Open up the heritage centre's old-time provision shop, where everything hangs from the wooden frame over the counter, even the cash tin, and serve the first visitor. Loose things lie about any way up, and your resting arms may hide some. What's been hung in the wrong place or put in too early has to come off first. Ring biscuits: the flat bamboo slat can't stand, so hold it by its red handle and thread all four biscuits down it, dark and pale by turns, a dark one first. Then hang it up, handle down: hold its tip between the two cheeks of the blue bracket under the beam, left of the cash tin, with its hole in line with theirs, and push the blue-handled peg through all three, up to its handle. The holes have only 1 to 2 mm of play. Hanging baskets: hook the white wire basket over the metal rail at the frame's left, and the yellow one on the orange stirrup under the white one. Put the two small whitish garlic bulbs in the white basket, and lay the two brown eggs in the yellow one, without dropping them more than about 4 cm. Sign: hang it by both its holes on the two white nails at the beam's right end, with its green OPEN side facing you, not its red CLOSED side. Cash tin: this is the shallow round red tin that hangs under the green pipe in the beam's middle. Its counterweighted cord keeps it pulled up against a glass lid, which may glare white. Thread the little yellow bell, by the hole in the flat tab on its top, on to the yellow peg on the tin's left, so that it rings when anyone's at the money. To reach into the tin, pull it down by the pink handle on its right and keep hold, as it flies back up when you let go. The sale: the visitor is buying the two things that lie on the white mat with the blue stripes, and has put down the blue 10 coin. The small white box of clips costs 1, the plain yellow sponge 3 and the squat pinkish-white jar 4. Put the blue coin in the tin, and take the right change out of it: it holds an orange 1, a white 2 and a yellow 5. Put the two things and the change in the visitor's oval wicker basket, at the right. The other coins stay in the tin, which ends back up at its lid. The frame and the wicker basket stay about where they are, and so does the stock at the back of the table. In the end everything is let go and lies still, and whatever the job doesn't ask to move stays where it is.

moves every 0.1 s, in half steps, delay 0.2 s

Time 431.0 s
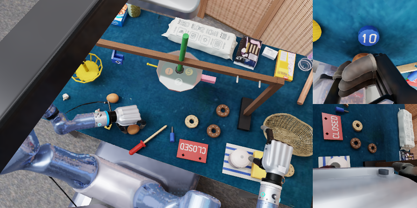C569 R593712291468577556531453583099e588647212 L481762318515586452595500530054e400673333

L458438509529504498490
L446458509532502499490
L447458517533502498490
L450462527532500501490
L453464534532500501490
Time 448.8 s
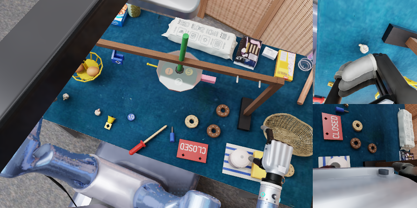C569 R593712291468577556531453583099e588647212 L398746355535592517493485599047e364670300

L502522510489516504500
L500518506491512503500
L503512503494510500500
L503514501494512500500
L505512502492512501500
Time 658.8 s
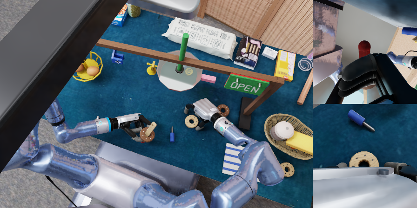C569 R546764328451582471449499586072e580671267 L496743305569494428571526566018e414677335

R501502497500498500460
R501502497500498500460
R499502498500500500460
hold
hold
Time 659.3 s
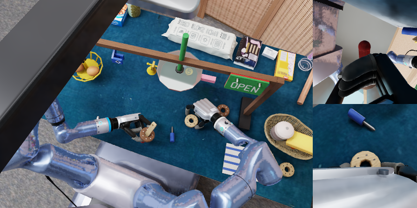C569 R546765328450582471449499586057e580672267 L496743305569494428571526566018e414677335

hold
hold
R493460492
R484416487
R477396485501498508490
R474402475500496513490
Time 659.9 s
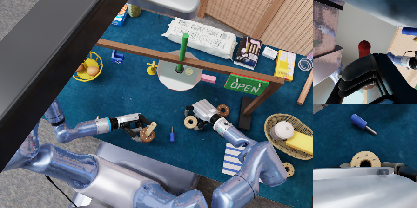C569 R545760326451582470449500586057e582666266 L496743305569494428571526566018e414677335

R470408464500496513490
R467406463502496512490
R466406466502494510490
R463406469502492510490
R459408470499492509490
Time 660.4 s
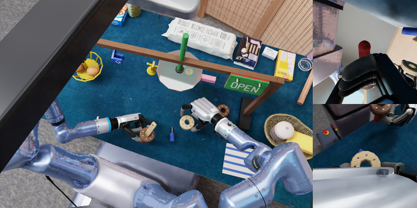C569 R537736318444577469447495584057e586645261 L496743305569494428571526566018e414677335

R459410468498492507490
R454412474498492505490
R451414477496492506490
R441420490493488511490
R430428500494484517490
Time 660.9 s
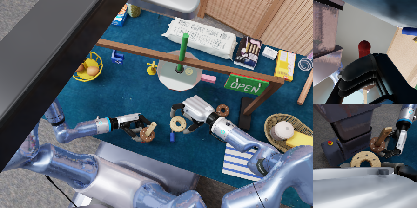C569 R527714311441572464442493581057e583627257 L496743305569494428571526566018e414677335

R444458503498486511490
R463486503502492506490
R475500503
R479498501499498503490
R482496502499496503490
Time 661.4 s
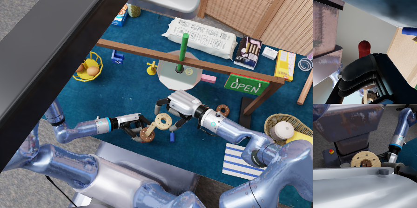C569 R513701310438565455435490576057e578620258 L496743305569494428571526566018e414677335

R484496502
R484498504501498502490
R484498502501498504490
R487498500
R494496502
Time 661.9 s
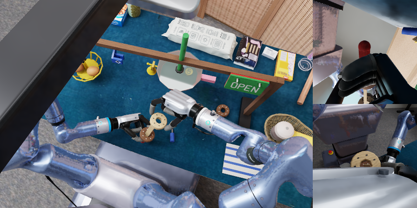C569 R510701310438564454434490574057e578621260 L496743305569494428571526566018e414677335

R497496503
R498498501
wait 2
R496504501499498498490
R494508502
R496508501
R498508501
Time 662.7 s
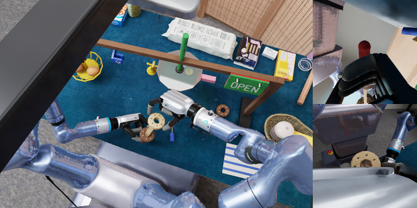C569 R508702310438563453433489574057e578622261 L496743305569494428571526566018e414677335

R498512501499500498490
R499510503
R496508501
R496510501
R496508501
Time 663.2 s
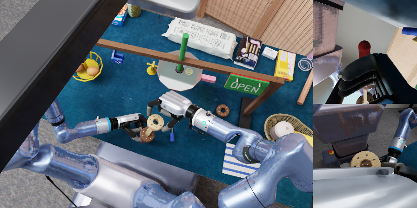C569 R507705310439564453433491573057e578623262 L496743305569494428571526566018e414677335

R498508501
R496510501
R498510501
R498508501
R498510501
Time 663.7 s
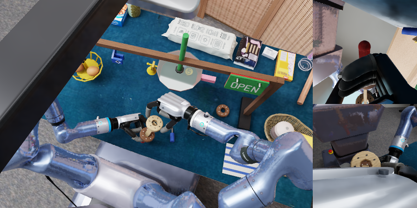C569 R506707309440564452432491573057e579625264 L496743305569494428571526566018e414677335

R498508501
R498510501
R496512501
R498508501
hold
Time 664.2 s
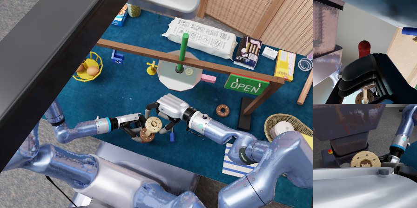C569 R505710309440564452432490573057e579628265 L496743305569494428571526566018e414677335

hold
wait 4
R493520498
R488542496
R485550493
R487550494
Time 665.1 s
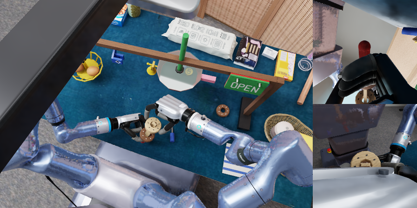C569 R505713309440564453432490573057e580631266 L496743305569494428571526566018e414677335

R487550494
R485550495
R490528497498500501528
R497508499498500501528
R500500500500500500522
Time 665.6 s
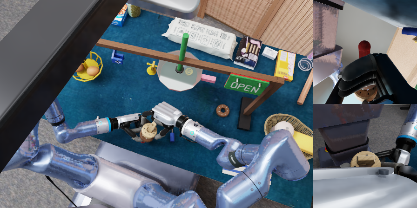C569 R501726307440564453432490573057e582643269 L496743305569494428571526566019e414677335

R499500498500500500506
hold
hold
hold
R524506514500502500500
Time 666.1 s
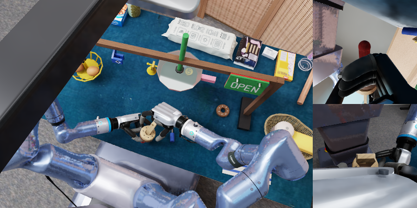C569 R501726307439564453433490573072e582645269 L496743305569494428571526566019e414677335

R551514528
R564522536501504497500
R537514520
R537514514499516496500
R549518516496530495500
R556520520494538496500
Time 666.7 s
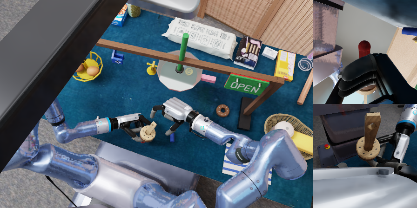C569 R511729314438564456436490576072e582646269 L496743305569494428571526566019e414677335

R549516518494538496500
R549516516494540496500
R549516516494540496500
R546518515495540498500
R546516515495540498500
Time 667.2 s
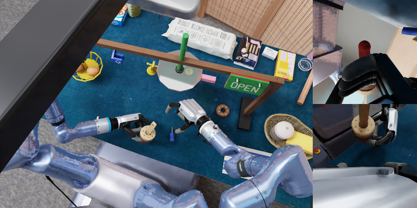C569 R524734318430567475463496593072e587648260 L496743305569494428571526566019e414677335

R544516516495540498500
R545516518495538498500
R544516516496538499500
R546516515497540497500
R544516516497540497500
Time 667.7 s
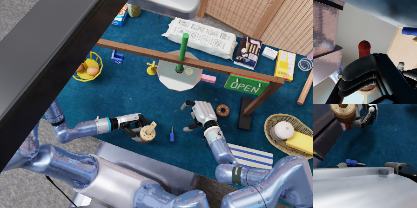C569 R535738322428570495493500600072e589652255 L496743305569494428571526566019e414677335

R545516518497540497500
R547518517497538497500
R544516516497538497500
R544516516497538497500
R542516517497538497500
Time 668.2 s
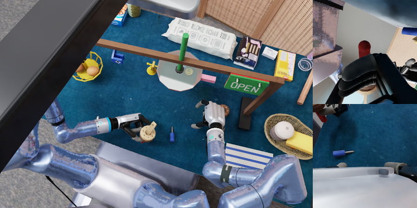C569 R547743326434573517528502596072e588660257 L496743305569494428571526566019e414677335

R545516518496538495500
R545516520496538495500
R547516519498538494500
R547516517498538494500
R544516516496538495500
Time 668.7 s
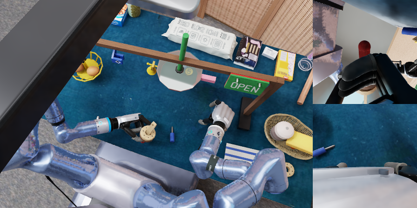C569 R560748331448577537561503579072e583671263 L496743305569494428571526566019e414677335

R545516518496538495500
R540514517499534496500
R533512514499530496500
R527510509499524496500
R513506506499512498500
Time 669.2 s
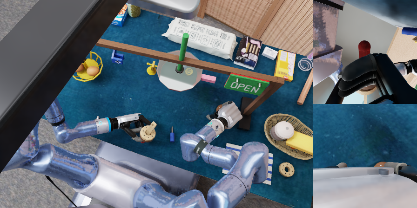C569 R571752334464580549582502557072e576679269 L496743305569494428571526566019e414677335

R513504506499510498500
R514504508499512498500
R514504508499512498500
R511504507499510498500
R513504506499510498500
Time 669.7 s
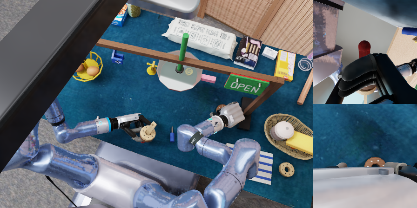C569 R576754336474581553590501543072e571682272 L496743305569494428571526566019e414677335

R513504506499510498500
R510502505500508500500
R503500503
hold
hold
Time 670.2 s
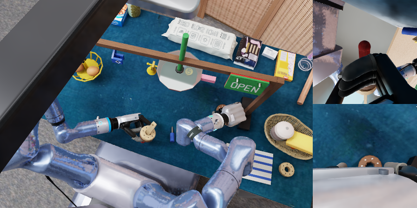C569 R579755337479582554593500536072e568684274 L496743305569494428571526566019e414677335

hold
R502516506
R506530506
R506530504
R505516502
R503514503
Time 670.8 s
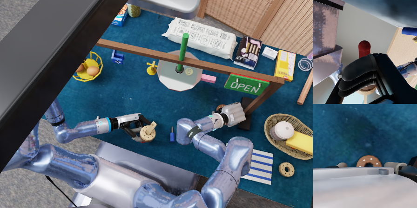C569 R580759338479581554594500535072e567685274 L496743305569494428571526566019e414677335

R503516503
R503516503
R505514502
R504514501
R503514501
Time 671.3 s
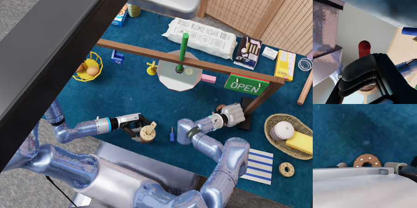C569 R581763339479581554594500535072e565687274 L496743305569494428571526566019e414677335

R503512501
R503506501499500498460
R502502499499500498460
R500500500500500500460
R500500500500500500460
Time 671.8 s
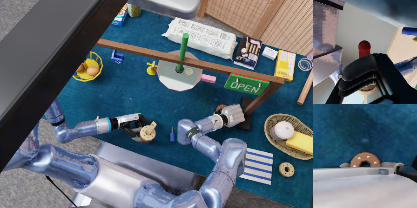C569 R581765339480582554594500535058e564689274 L496743305569494428571526566019e414677335

R500500500500500500460
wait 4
R493452492
R484406485502496499490
R478412480509484501490
R469446473511470502490
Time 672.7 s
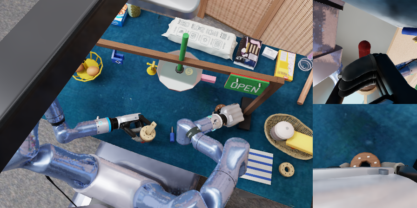C569 R579759338478582553593501537058e566686273 L496743305569494428571526566019e414677335

R463460469511464502490
R462456471513464502490
R461456476513464502490
R461458476511464502490
R462458478510464505490
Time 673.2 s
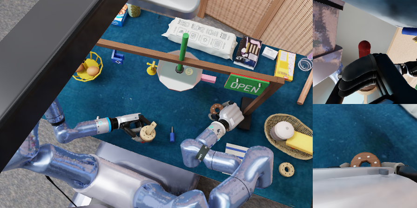C569 R570746333463576554581498558058e578678266 L496743305569494428571526566019e414677335

R463458480508462505490
R463458481506462506490
R463460481505462507490
R463462481502462506490
R463462480500460506490
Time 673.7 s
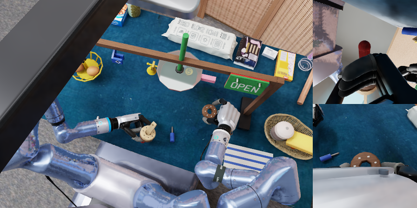C569 R560735328443569545558495581058e587665256 L496743305569494428571526566019e414677335

R459460476500460506490
R458462473501460502490
R453462470501460502490
R453460470501460502490
R451460471500460500490
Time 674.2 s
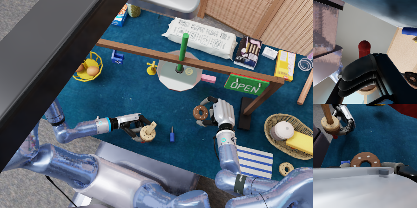C569 R548723322425563520523496597058e590643247 L496743305569494428571526566019e414677335

R449462470501460497490
R441458473503460497490
R439458473503460497490
R439460478503462497490
R442464481503464497490
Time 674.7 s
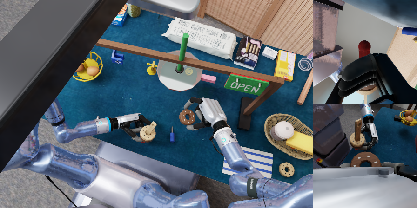C569 R533712315421561494489496599058e587629243 L496743305569494428571526566019e414677335

R457474488501474497490
R459478494501476497490
R457476494499476498490
R457476494501478497490
R473486495501484497490
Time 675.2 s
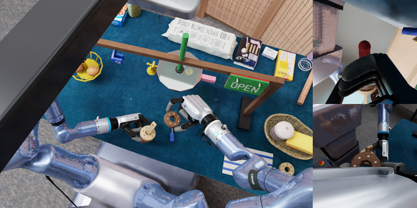C569 R520704311426561473463495593058e584622246 L496743305569494428571526566019e414677335

R475494496500488500490
R478498497502490499490
R478500497500490500490
R482500498500492500490
R485500499500494500490
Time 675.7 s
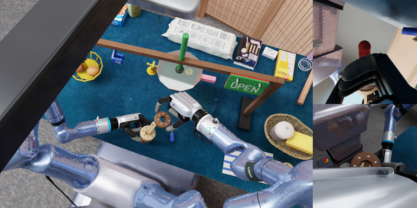C569 R512701310430562465452495587058e582620249 L496743305569494428571526566019e414677335

R485500499500494500490
R485500499500494500490
R484500497500494500490
R491500499
hold
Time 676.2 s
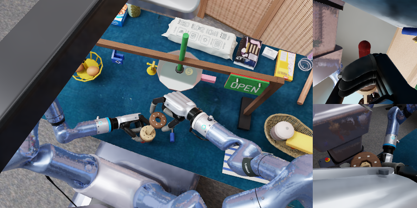C569 R508701310432562461447495585058e581621252 L496743305569494428571526566019e414677335

hold
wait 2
R497506499
R495510498
R497510499
R497510499501500502490
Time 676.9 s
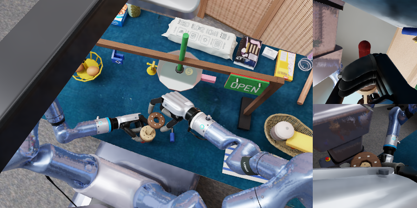C569 R507702310433562460445495584058e581622253 L496743305569494428571526566019e414677335

R497512499
R499510498
R499510498
R497512499
R500510500
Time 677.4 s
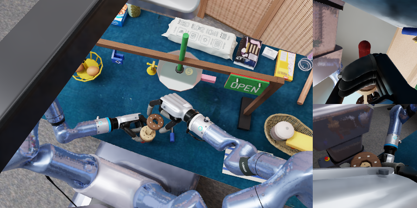C569 R506705309433562460445494583058e583625254 L496743305569494428571526566019e414677335

R499512498
R499514498
R499512498
R499512498
R499514498
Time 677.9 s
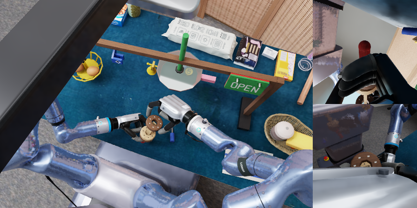C569 R506707309433562460445494583058e584628255 L496743305569494428571526566019e414677335

R499512498
R499512498
R499514498
R499512498
R501506497
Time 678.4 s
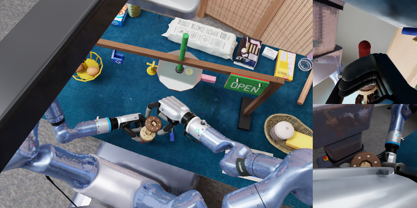C569 R505710309433562460445494583058e585631256 L496743305569494428571526566019e414677335

hold
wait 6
R493524498
R487550494
R484560491
R485560493
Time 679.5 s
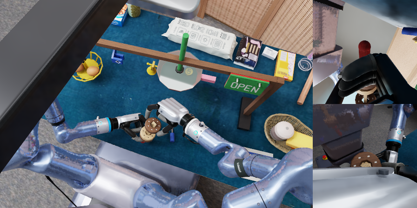C569 R504714308433563460445494583058e586635257 L496743305569494428571526566019e414677335

R490534495499500503528
R496510499499500503528
R499498503500500500521
R500500500500500500505
hold
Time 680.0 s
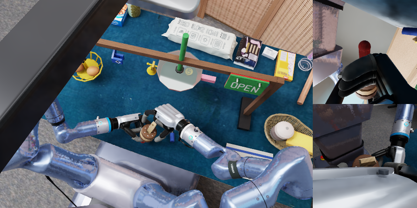C569 R502724307432562460445494584070e587645259 L496743305569494428571526566019e414677335

hold
hold
R528496507
R557490515
R573490520
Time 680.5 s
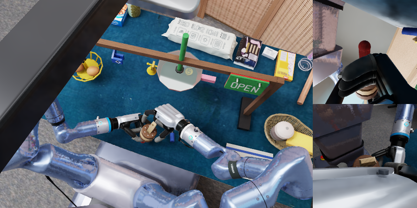C569 R502723307432561460446494584072e587645259 L496743305569494428571526566019e414677335

R544494510
R540504487502508495500
R550508469498520494500
R560510465496524495500
R557508464497524497500
